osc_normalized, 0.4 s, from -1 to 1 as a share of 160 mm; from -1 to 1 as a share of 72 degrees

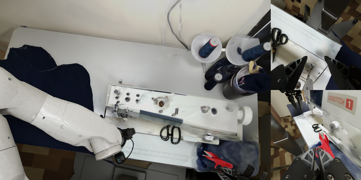R 154 -340 103, 40 66 -64, 85 -52 -1, 6. L 223 42 98, 8 -9 -99, -49 86 -12, 52. Camera 164 -26 985, 28 4 -96, 14 -99 0

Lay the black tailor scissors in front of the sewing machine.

[0.004, -0.001, 0.002, 0.000, -0.003, 0.000, 1.00, 0.072, -0.670, -0.087, 0.053, -0.129, -0.232, -0.20]
